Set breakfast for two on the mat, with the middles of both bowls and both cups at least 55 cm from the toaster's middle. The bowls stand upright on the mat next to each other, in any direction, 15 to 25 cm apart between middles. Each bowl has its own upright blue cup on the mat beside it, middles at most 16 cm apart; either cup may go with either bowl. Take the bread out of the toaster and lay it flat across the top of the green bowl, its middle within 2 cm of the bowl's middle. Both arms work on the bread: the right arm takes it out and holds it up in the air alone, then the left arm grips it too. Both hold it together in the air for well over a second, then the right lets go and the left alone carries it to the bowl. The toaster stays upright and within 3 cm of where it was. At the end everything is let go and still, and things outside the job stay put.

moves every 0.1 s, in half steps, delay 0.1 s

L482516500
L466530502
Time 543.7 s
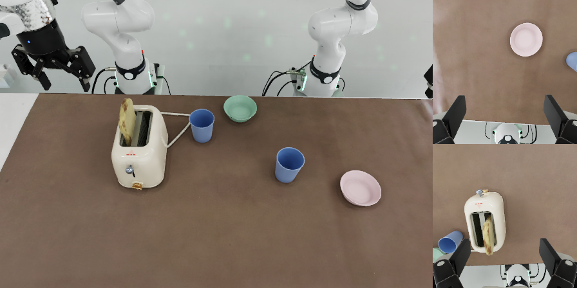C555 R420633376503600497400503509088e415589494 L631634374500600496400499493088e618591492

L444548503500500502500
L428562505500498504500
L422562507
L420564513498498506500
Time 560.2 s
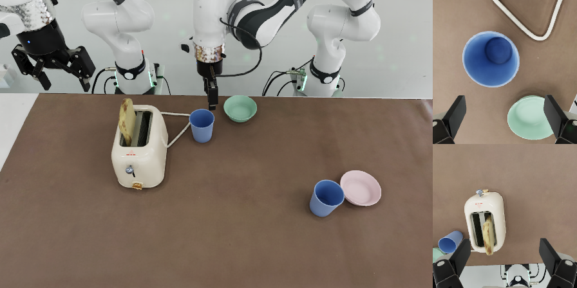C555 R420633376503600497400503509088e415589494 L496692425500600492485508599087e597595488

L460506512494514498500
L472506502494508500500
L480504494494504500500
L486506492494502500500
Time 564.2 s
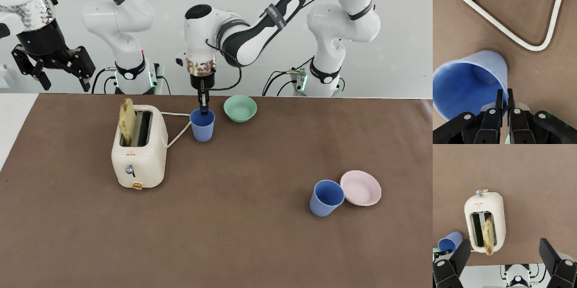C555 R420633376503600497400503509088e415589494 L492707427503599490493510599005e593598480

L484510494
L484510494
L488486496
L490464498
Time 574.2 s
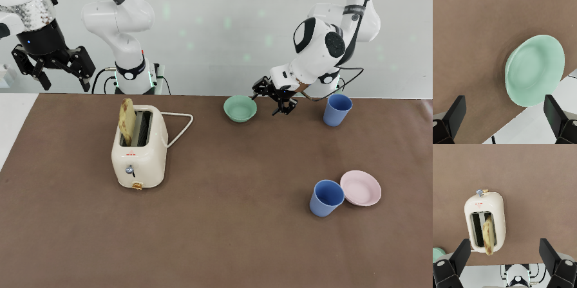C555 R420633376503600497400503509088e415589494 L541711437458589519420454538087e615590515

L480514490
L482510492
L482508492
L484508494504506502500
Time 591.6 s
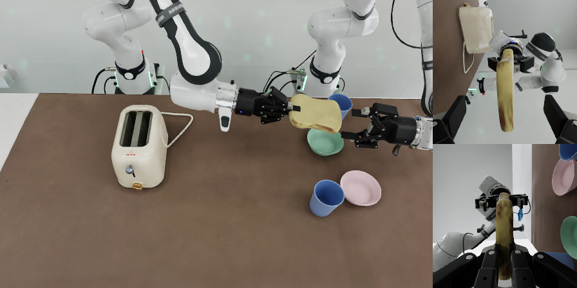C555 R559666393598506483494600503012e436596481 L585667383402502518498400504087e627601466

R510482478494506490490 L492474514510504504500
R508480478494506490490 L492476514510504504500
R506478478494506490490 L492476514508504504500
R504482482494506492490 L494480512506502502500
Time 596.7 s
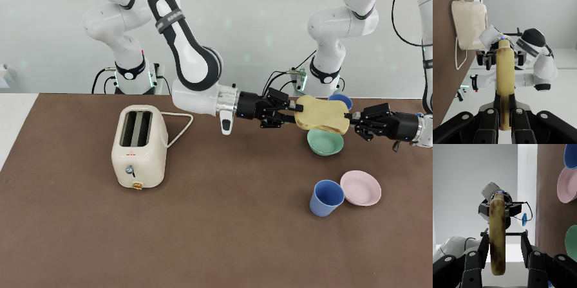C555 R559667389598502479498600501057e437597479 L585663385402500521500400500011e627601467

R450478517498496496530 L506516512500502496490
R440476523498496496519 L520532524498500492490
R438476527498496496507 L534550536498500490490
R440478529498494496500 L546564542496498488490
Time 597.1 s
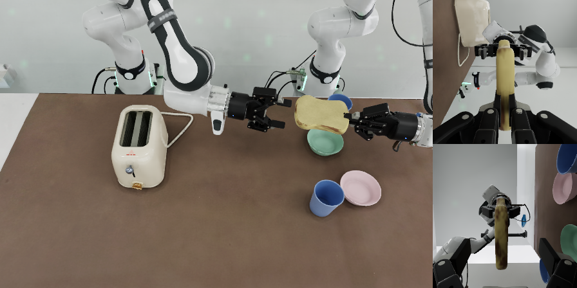C555 R553667389597502478498600501087e435596481 L586665387403502522498400499011e628601467

R448478529498494498500 L548568544494496488490
R452474528498492498500 L548572546492494488490
R456470526498492498500 L546574548490494488490
R458464524498492496500 L547576552490494486490
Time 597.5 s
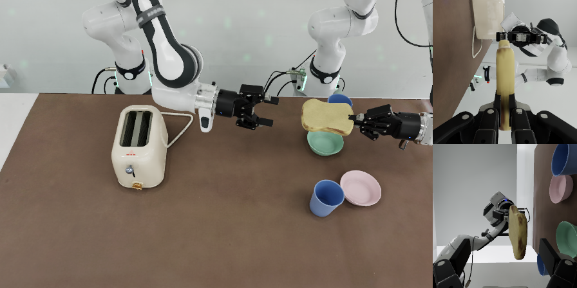C555 R545666391597502477498600501087e431593485 L594674392403509523491400499011e629601468

R468466522500494496500 L532558542492494490490
R466466522502494496500 L528560540492494490490
R462464524502492496500 L528566542490496490490
R458462524502492496500 L530572544490496488490
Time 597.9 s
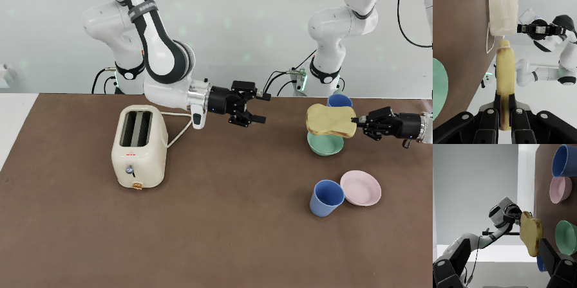C555 R540664392597501477498600499087e428592488 L601683398403514522485401500011e631601468

R462458522504492496500 L524576538492496492490
R470456520504494496500 L518574528492496494490
R480456520504494498500 L510570520492498496490
R488462520504492498500 L506562514494498498490
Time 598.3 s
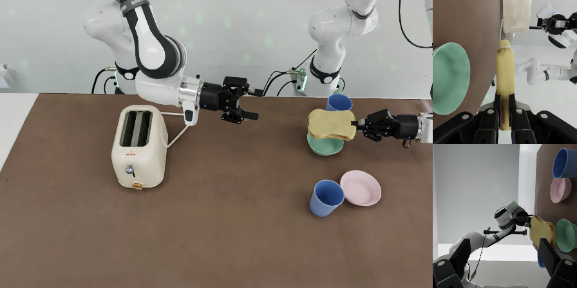C555 R534661393597501477499600498087e425590492 L605694402404520520480402501011e632602467

R490464518504492498500 L502554510
R490468514506494498500 L500546510
R490470512506494498500 L500540508494500500490
R490472512506494498500 L500536508494500498490
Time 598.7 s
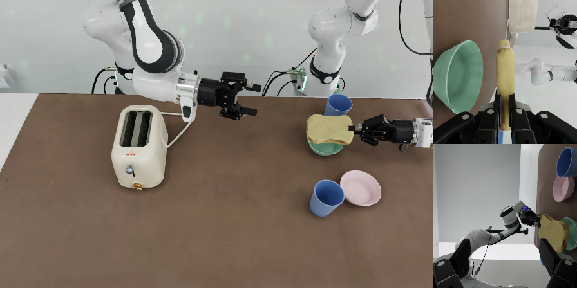C555 R533658394598501478499600498087e424590494 L606699403404520520480402501011e633603465

R490474512504494498500 L500534506494500498490
R490474512504494498500 L500532506494500498490
R490472514504494498500 L498532506492500500490
R492474514504494498500 L498528506492500500490
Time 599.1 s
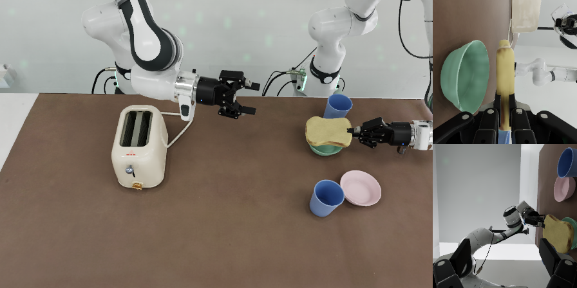C555 R532657394598501478499600498087e423589495 L606702403404520520480402501011e633605463

R494476514504494498500 L498524506494500500490
R496478514504494498500 L498518504494500498490
R496480512506494498500 L498514504494500498490
R496480512506494498500 L498512502494500498490
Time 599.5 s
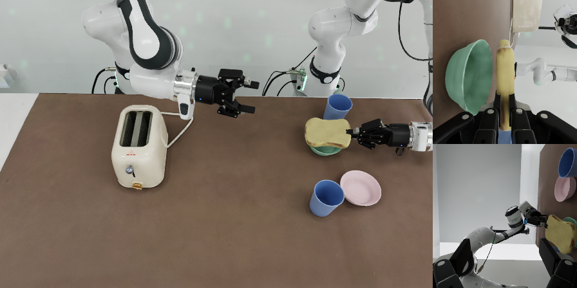C555 R532656395598500478499600498087e423589496 L606704403404519520480402501011e633605462

R496482510504494498500 L498512504494500498490
R498486506 L498510504
R498494504 L496508506
L496506506
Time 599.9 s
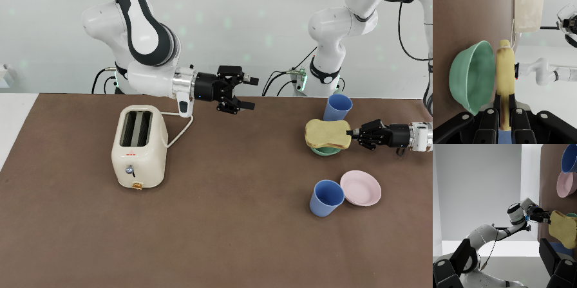C555 R531653396598500480500600500087e422589497 L606705403404521520480402503011e633605462

L496502504
L496500502
hold
hold
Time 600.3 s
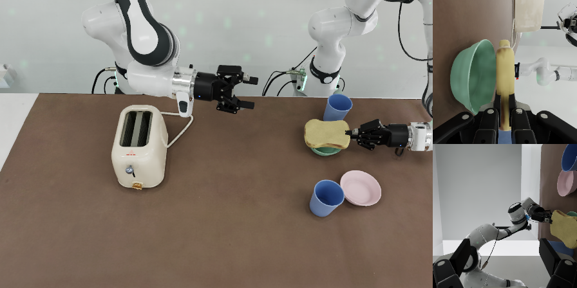C555 R531654396598500481500600500087e422589497 L606705404404521520480402504010e633605462

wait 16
L500502500500498498540
L500502500500498496540
L500502502500500496540
L500502502500500494540
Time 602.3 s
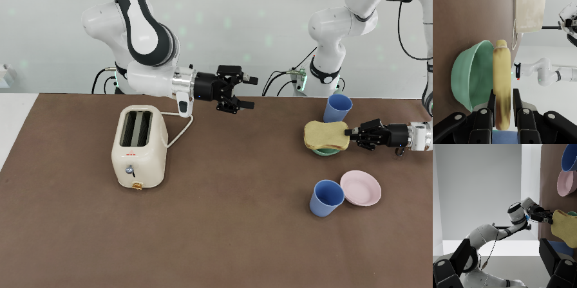C555 R531654396598500481500600500087e422589497 L606706404404522519479402504028e633605462

L500504502500500494540
L500504502500500492540
L502504502500500492527
L502504502500500492514
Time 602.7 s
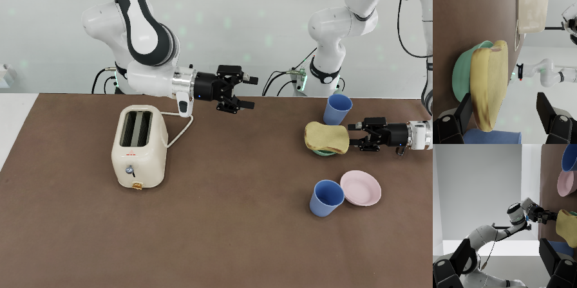C555 R531654396598500481500600500087e422589497 L605706404405524519476403505080e632604464

L522498498500502494500
L544490494
L568464487
L586436481
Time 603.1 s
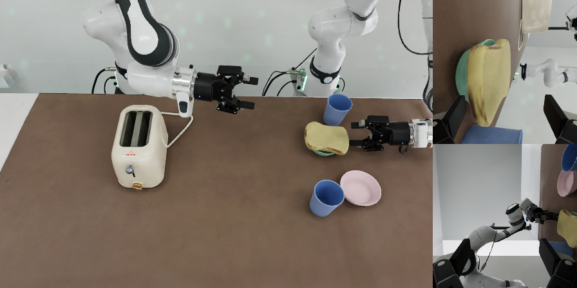C555 R531654396598500481500600500087e422589497 L608706404406527518473404506087e632603465

L586398479
L582374481
L566378485
L554390489
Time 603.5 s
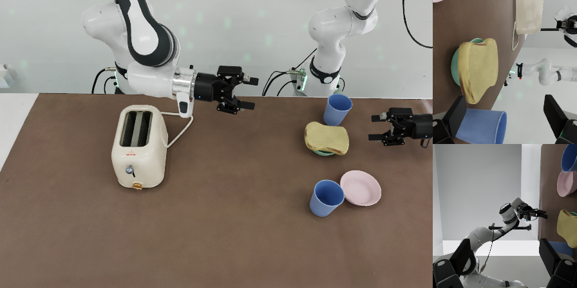C555 R532654396598500481500600500087e422589497 L619692401405528517473404506087e634602468

L536430494
L522466498
L514490500504504502500
L510500502504504502500
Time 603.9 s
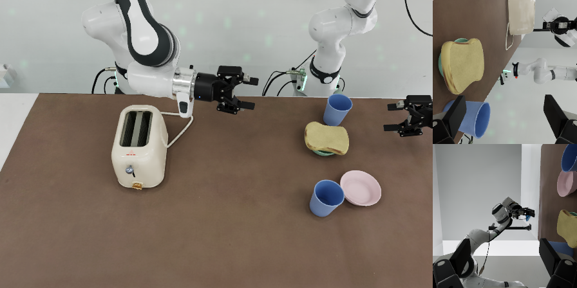C555 R532654396598500481500600500087e422589497 L623681400406529517472404507087e634600472

L510500502504504502500
L510500502504504502500
L510500498504504502500
L510502496
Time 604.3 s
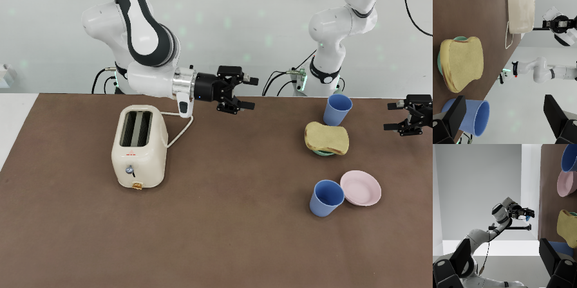C555 R532654396598500481500600500087e422589497 L623681401406528518472404506087e634600472

L508504494
L504506494
L500504496
hold
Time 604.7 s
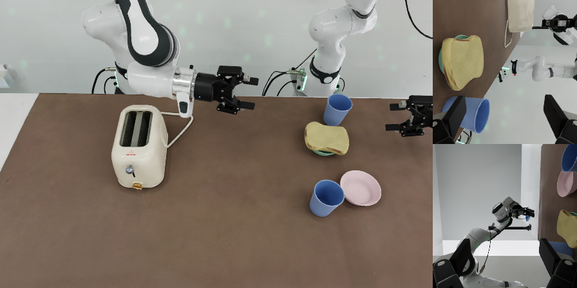C555 R532654396598500481500600500087e422589497 L625681400406528519473404505087e635601471

hold
L498496502
L500496502
hold
hold
hold
L498498502
L498498502
L498498502
L498498502
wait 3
